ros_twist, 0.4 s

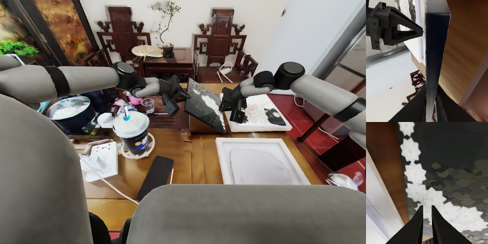R 501 -110 64, 29 34 -90, 2 93 36, 10. L 500 42 125, 26 -81 -52, 3 54 -84, 10. Base. Camera 64 60 432, 69 0 -72, 0 -100 0

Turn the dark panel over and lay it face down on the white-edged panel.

right_twist: {linear: {x: -0.040, y: -0.109, z: 0.161}, angular: {x: 0.72, y: 0.30, z: -0.01}}
right_gripper: {position: 0.026}
left_twist: {linear: {x: -0.028, y: 0.021, z: 0.119}, angular: {x: -0.30, y: 0.27, z: -0.05}}
left_gripper: {position: 0.000}
cmd_vel: {linear: {x: 0.000, y: 0.000}, angular: {z: -0.002}}
